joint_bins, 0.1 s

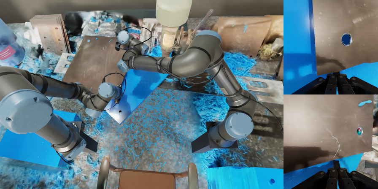R joints -31 -140 -69 -53 65 -23, 631 87 41, 45 -8 -89, 88 -15 46, 1. L joints -129 -96 -148 -6 100 -117, 262 155 31, 39 -6 -92, 91 -16 39, 1. Camera -228 -15 1005, 45 2 -89, 1 -100 -2

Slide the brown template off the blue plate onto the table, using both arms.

128 127 130 127 129 127 0 129 128 128 129 128 128 0
